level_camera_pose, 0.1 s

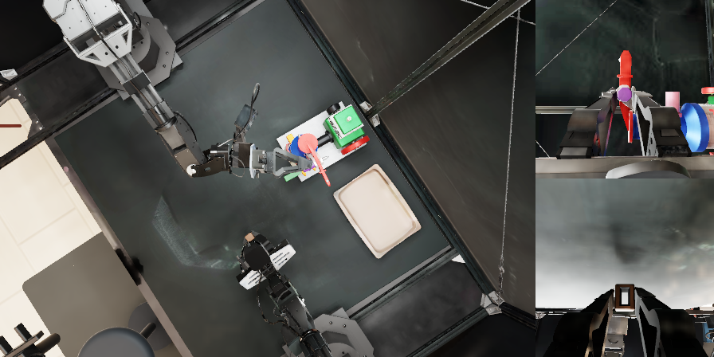R -46 1020 -114, -46 65 61, -79 1 -61, 19. L 74 788 54, 100 0 3, 0 100 0, 15. Camera 1059, 0 100 4, 100 0 0
R488755222454565561421501439019 L519697264600500503500600500015

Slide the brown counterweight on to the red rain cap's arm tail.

R496744228460562568415503447000 L519697264600500503500600500000
